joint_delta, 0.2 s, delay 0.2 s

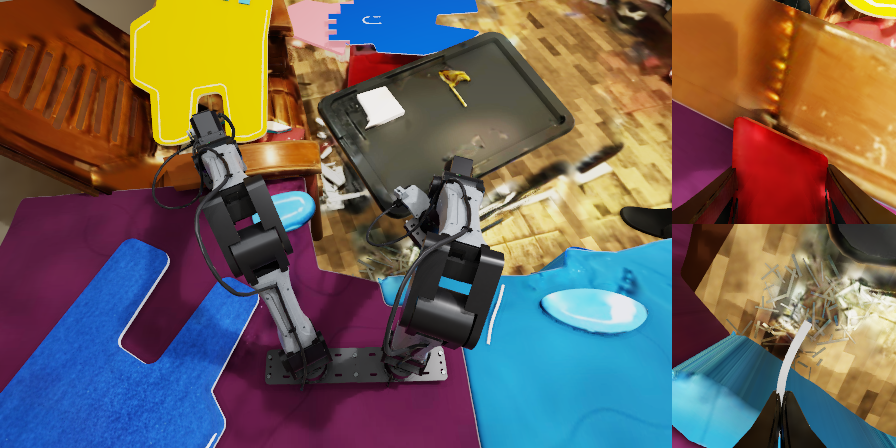R joints -20 88 59 -54 -13 -56, 274 -154 83, 17 17 -97, 59 -81 -4, 3. L joints 25 117 89 -30 -6 -7, 458 326 102, 45 33 -83, 57 -82 -2, 47. Camera -104 29 838, 48 1 -88, -2 -100 -2

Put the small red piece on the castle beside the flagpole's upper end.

R624464478528516596497 L589457472511533538456
